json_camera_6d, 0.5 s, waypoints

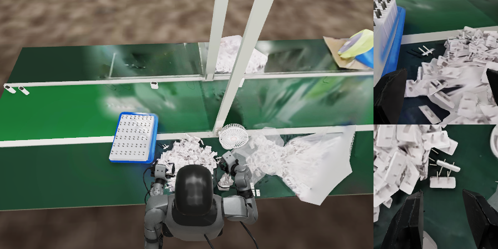R 196 209 1108, -40 -9 91, 81 -51 30, 39. L -110 199 1055, 15 -67 73, 99 12 -9, 80. Camera 1132, 1 -46 -89
{"right": {"position": [0.196, 0.209, 1.108], "rotation": [-0.436, -0.859, -0.269, 0.808, -0.505, 0.302], "gripper": 0.039}, "left": {"position": [-0.110, 0.199, 1.055], "rotation": [0.034, -0.735, -0.677, 0.989, 0.124, -0.086], "gripper": 0.080}}

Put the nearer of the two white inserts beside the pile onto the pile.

{"right": {"position": [0.184, 0.209, 1.150], "rotation": [-0.426, -0.867, -0.257, 0.824, -0.489, 0.286], "gripper": 0.039}, "left": {"position": [-0.110, 0.200, 1.055], "rotation": [0.033, -0.735, -0.677, 0.989, 0.124, -0.086], "gripper": 0.080}}
